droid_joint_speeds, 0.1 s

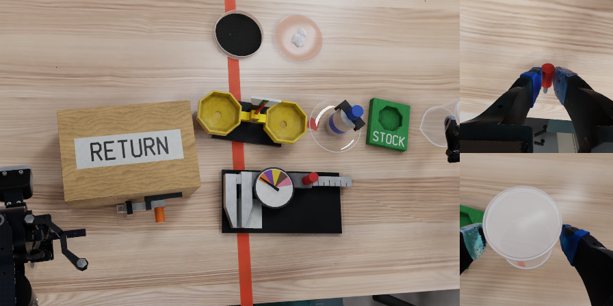R joints 22 37 0 32 18 34 -4, 376 -376 81, 78 7 -62, 9 -100 1, 64. L joints 2 -41 5 72 -44 -2 70, 190 329 31, -1 0 -100, 10 -99 0, 11. Camera 152 207 873, 20 -20 -96, -4 -98 20

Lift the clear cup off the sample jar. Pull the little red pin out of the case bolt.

[0.04, 0.09, -0.45, -0.05, 0.28, -0.12, 0.12, 0.36, -0.04, 0.05, 0.06, -0.14, 0.04, -0.03, -0.10, 1.00]
